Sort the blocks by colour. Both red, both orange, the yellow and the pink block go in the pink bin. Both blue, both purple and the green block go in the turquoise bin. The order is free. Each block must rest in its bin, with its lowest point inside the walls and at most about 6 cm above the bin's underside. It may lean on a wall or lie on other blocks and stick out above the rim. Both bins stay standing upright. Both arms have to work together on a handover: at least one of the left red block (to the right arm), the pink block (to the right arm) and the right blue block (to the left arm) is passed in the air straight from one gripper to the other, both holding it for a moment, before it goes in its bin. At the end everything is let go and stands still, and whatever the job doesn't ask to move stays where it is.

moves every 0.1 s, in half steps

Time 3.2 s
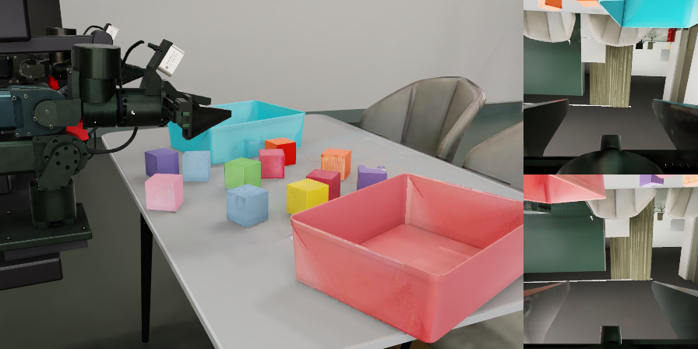C518 R484538464592508538462498592097 L431538581591509540460505591098

R503484505 L508508497500500503500
R510466510 L514516492
R527466528498500504500 L521528492497504517500
R543476543495500506500 L527536493495506531500
R548496552489498515500 L532526490495508535500
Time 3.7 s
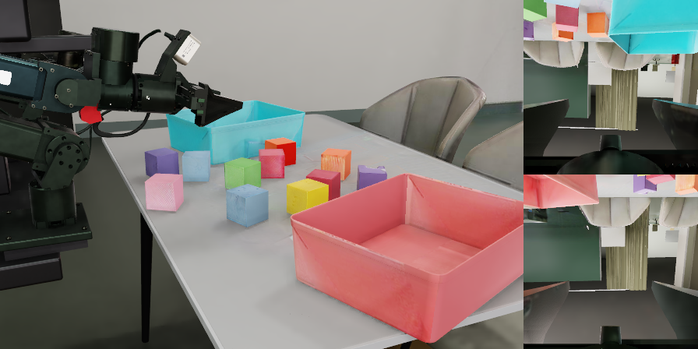C518 R488536470590515540460500591097 L435547578591524535463503593098

R549504549486496522500 L535506490499510530500
R547518550483494529500 L533510491499510533500
R546530551481492533500 L533516491497512534500
R543540551478490535500 L532520490495512535500
R540544550478490535500 L534520489495514535500
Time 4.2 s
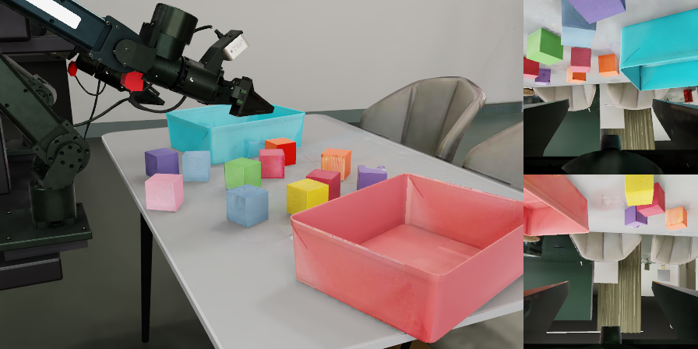C518 R500542482581544539454504589097 L442555575579556525472497596098

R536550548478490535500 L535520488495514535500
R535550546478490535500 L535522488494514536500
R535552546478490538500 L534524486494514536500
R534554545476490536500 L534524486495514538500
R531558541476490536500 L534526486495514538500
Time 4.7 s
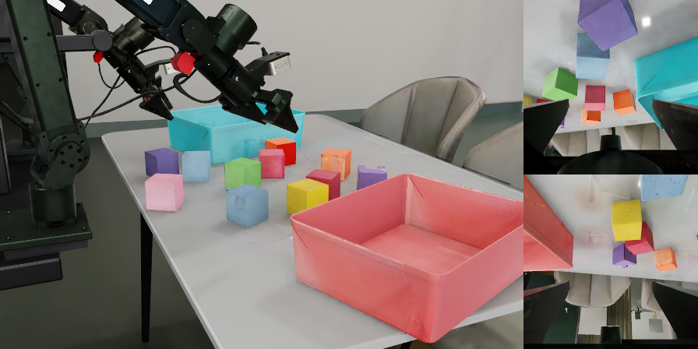C518 R509552492563569535448505585097 L447562572560578514483495598098

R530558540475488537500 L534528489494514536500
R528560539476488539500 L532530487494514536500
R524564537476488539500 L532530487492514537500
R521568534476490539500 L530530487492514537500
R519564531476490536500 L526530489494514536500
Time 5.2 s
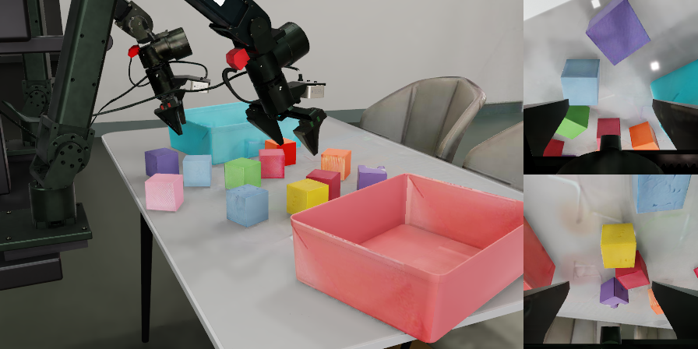C518 R517566502538589524441504580097 L453571569532595505494497600098

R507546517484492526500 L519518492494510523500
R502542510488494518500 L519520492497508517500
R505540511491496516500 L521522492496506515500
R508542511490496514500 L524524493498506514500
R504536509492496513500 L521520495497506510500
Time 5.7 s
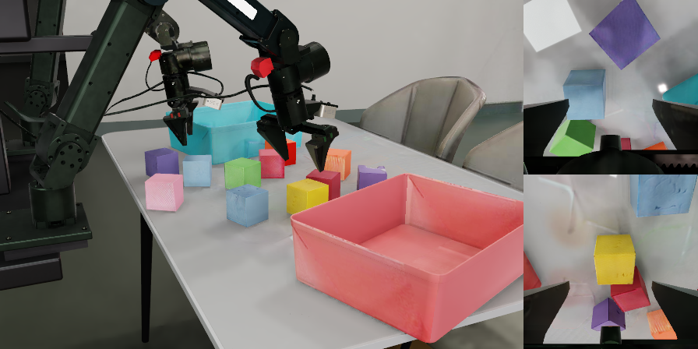C518 R520575506523596516437502578097 L457578567514599501500499600098

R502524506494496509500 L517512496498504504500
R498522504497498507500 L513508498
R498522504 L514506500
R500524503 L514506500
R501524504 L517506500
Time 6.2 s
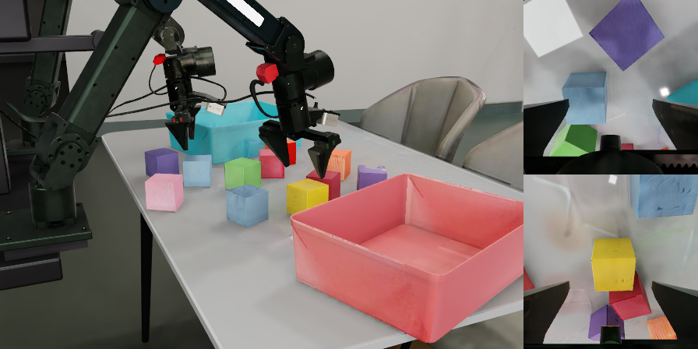C518 R521579507520597515437501577097 L457580567511599500501500600098

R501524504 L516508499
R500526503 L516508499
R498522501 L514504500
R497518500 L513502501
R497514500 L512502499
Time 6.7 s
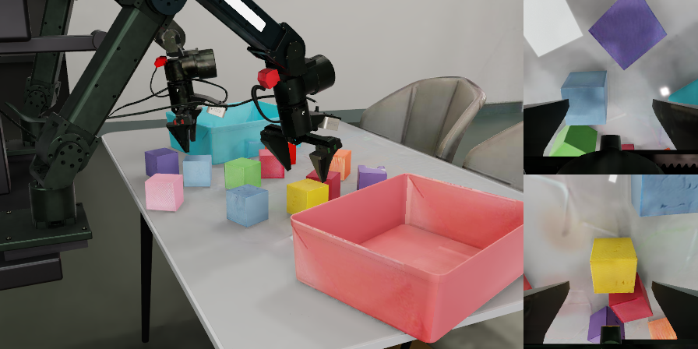C518 R521581507521597515437501577097 L458581567512599500502500600098

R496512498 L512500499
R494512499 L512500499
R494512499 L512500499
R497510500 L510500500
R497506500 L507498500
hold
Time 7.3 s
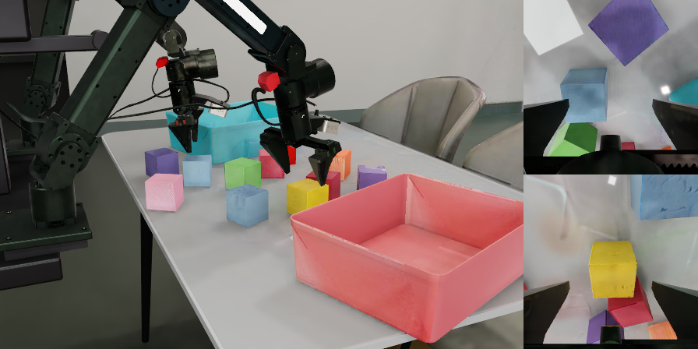C518 R521582507519597515437501577097 L459581567513599500502500600098

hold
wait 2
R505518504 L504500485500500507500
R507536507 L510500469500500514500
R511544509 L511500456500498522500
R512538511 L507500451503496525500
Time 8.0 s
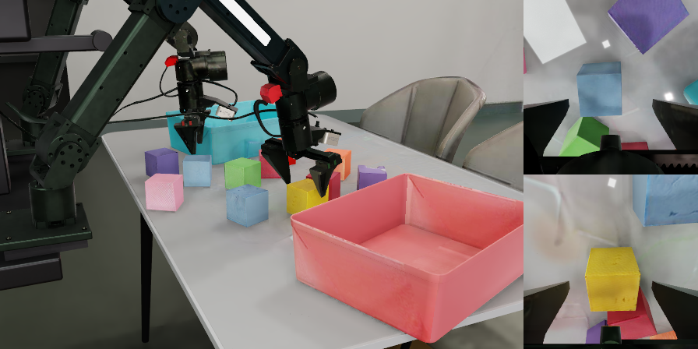C518 R521588508518597514436501577097 L462581561507600499503501600098

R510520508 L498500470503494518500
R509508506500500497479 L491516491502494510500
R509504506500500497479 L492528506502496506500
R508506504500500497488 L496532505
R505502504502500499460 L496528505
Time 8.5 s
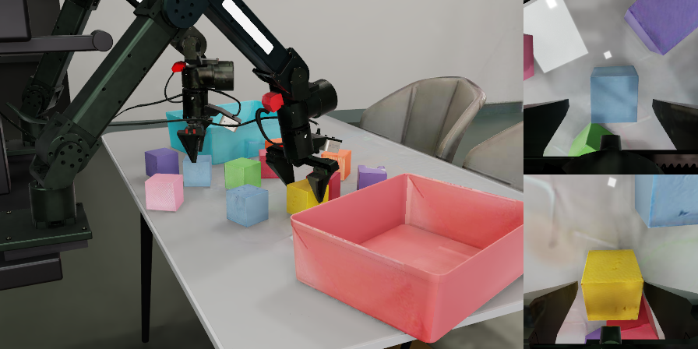C518 R522592509518597514436501577070 L463585557499600499502501600098

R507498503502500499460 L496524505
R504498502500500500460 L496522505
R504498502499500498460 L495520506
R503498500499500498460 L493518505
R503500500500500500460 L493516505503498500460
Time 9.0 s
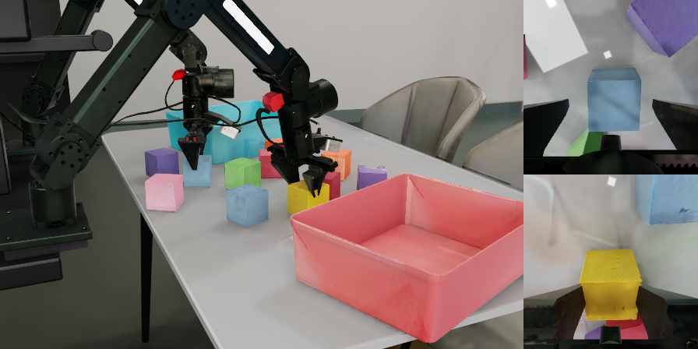C518 R522592509519597515436501577049 L463589557499600499501501600091

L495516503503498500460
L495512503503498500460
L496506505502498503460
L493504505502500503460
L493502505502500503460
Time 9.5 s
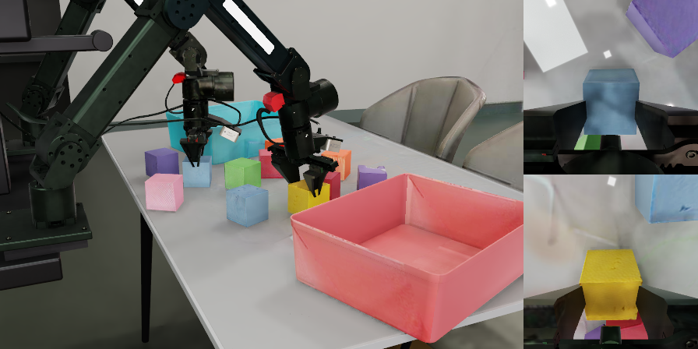C518 R522592509519597515436501577049 L463590557499600499501501600049

L493502505502498503460
L493502505502498503460
L495502503
L497502502
L498502504
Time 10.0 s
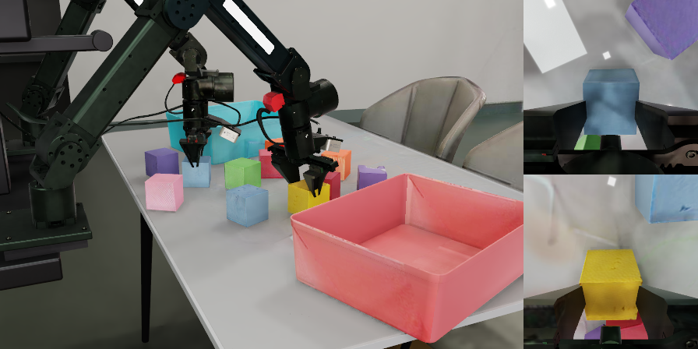C518 R522592509519597515436501577049 L463591557499600499501501600049

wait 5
R498482494 L500480500
R496464491 L500460500
R498430472 L502420503500498497490
R501410456 L505390507499496496490
R509416443 L502386523499490498490
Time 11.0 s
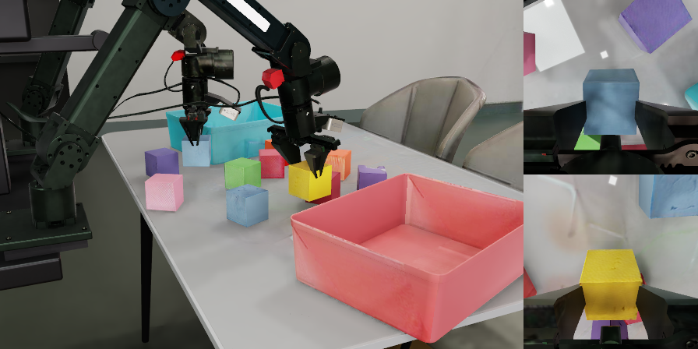C518 R523581505519597515436501577049 L463578559499600501500499600049

R510432442 L499398540498484501490
R514444444498496501490 L497426551497480502490
R517448444 L497444556498480501490
R520452442 L500458559498480501490
R522458441 L502464562497482500490
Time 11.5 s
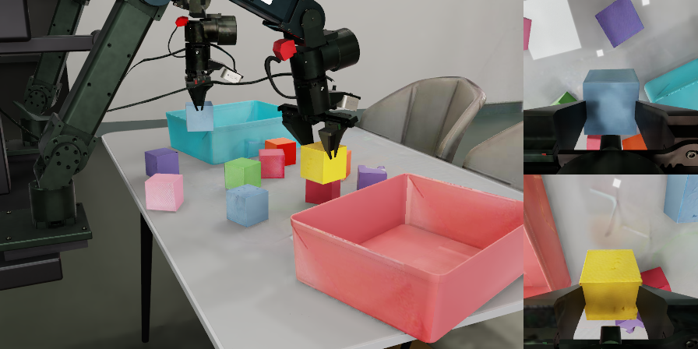C518 R528567490519597514435502576049 L463560573498600501482499598049

R525462438501496502490 L504474565497482500490
R525466438 L504476565497482500490
R527472437 L505480567497482500490
R527478437 L505484567497484500490
R530486438503494500490 L507490569497484500490
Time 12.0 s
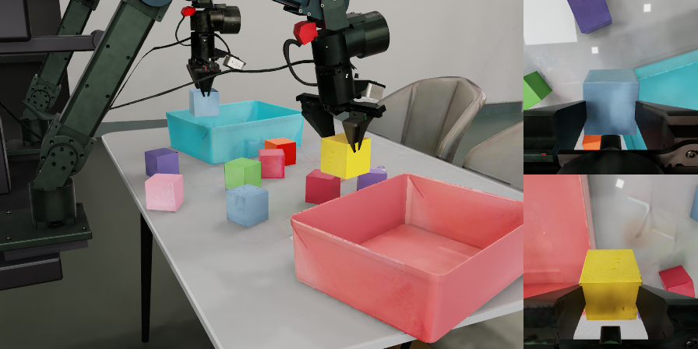C518 R535560474519597514435501576049 L465556591498600500466499594049

R528492436 L505492567497484500490
R531500437 L507500569499482498490
R532506438 L507506569499482498490
R530520442 L508522563499482498490
R527530444501496502490 L506534557497482500490
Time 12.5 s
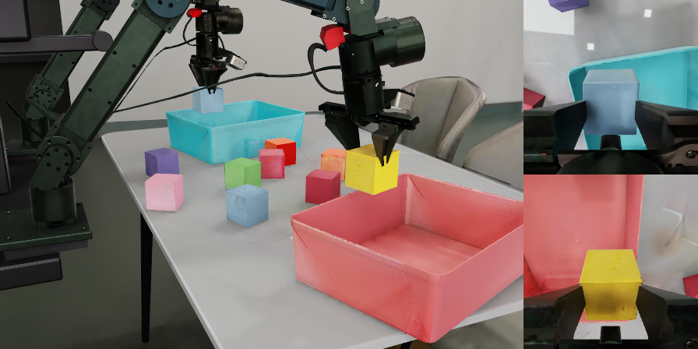C518 R543562458518597515434501575049 L465558608497600500452499588049

R524544454 L508552539498482497490
R524552461 L510564528499480496490
R519564475503496498490 L511572512499484496490
R513572484 L509576506499488496490
R507546495 L508548501499494496490
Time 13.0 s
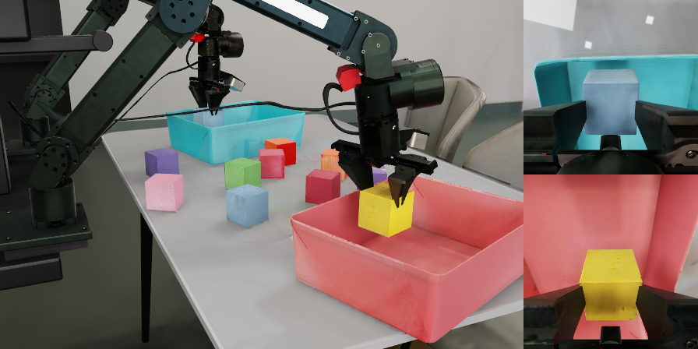C518 R547575450517597515433501574049 L465574613496600499442498581049

R506530501 L511534502
R503526505 L510534500
R500540503 L508544497
R497542502 L507542495
R500534503 L508532497
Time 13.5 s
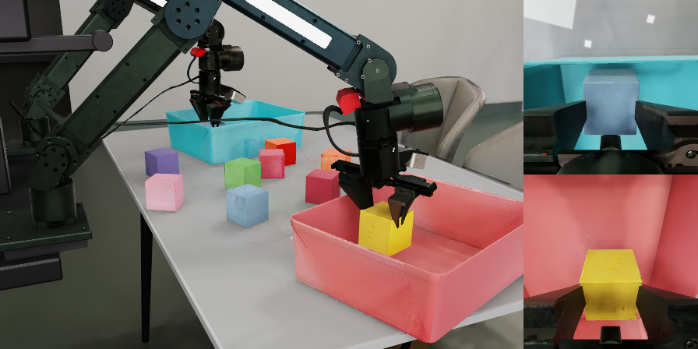C518 R548583450518597515432501574049 L465582614497600500441499581049

R502526503 L506526498
R501522504 L506522498
R498520504 L506520498
R497520502 L505518497
R497518502 L505516497
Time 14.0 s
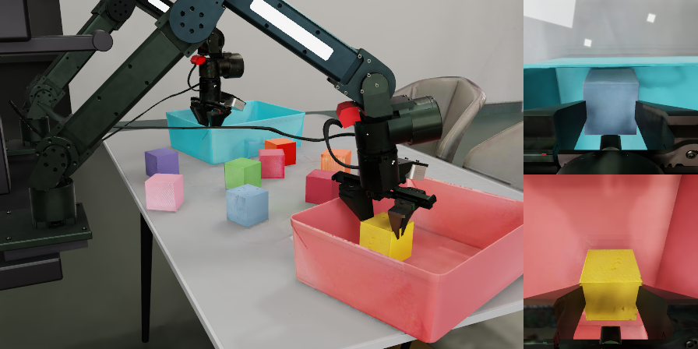C518 R548587450518597515432501574049 L465586614498600500441499581049

R498516504504498502526 L505516497499498498526
R498516504504498502526 L505516497499498498526
R498510504503500500522 L505510497498500497522
R500502503502500499505 L507506495498500497505
L505502497
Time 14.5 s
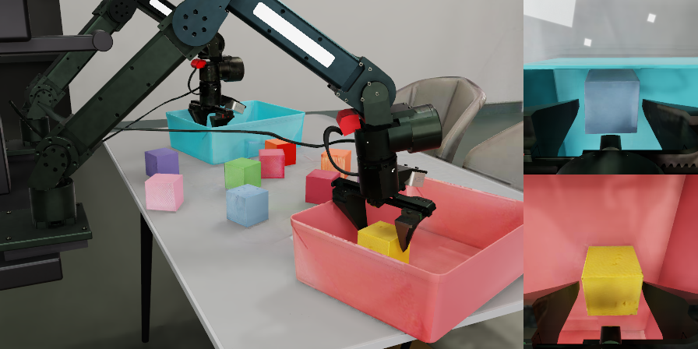C518 R548590450518597516432501573074 L466589614498600500440499580074

L504502495
L504502495
L504502495
L505500497
L503500498
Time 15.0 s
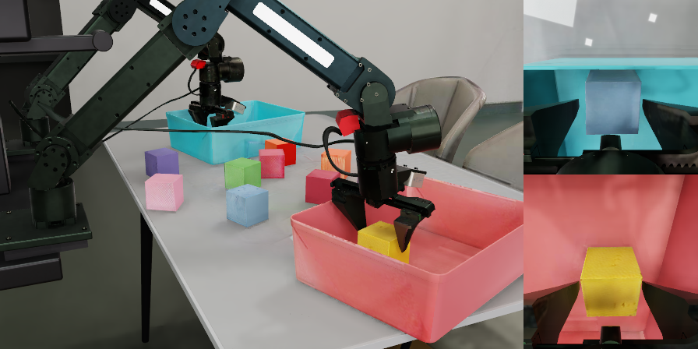C518 R548590450518597516432500573074 L466589614498600499440499580074

hold
hold
hold
R496482498 L502492499
R491466494 L500486497
R478444496 L500472497
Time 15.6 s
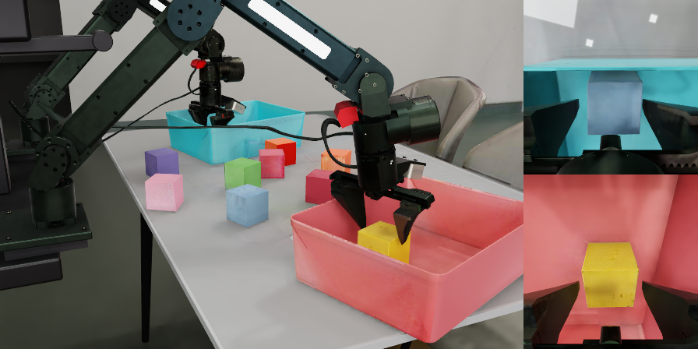C518 R547587450518597516432501573074 L466589613498600499440500580074

R467436499 L502458496
R464436501501498502500 L503454498
R455442509501494502500 L506444484
R444448517502492503500 L506432474
R438454524503488500523 L510434466503496498500
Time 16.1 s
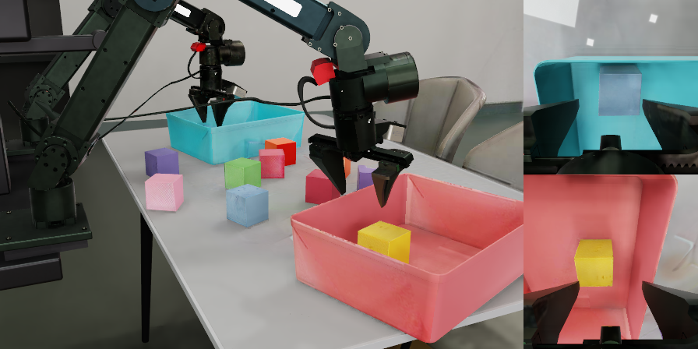C518 R537570451518597518430500572078 L467576610499600499440500580074

R437460529504486499523 L511444463505494497500
R435470533504486499514 L511460460505494497500
R436474535504486499500 L509470457503494498500
R439480538503486498500 L509476460505492497523
R440484540503486498500 L509478457505492497523
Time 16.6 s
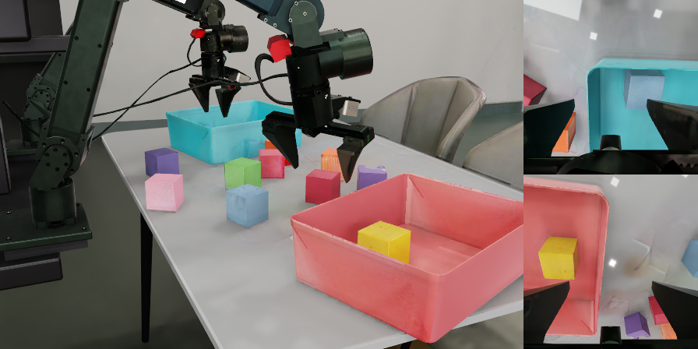C518 R522563459517596523423498564097 L471568599503600501437501578090

R438488541503486498500 L513482456507492495513
R438490541503486498500 L516486457508492497500
R439494542505486497500 L516490457508492497500
R441496544505486497500 L515492458507492495500
R441500544505488497500 L515496458508492494500
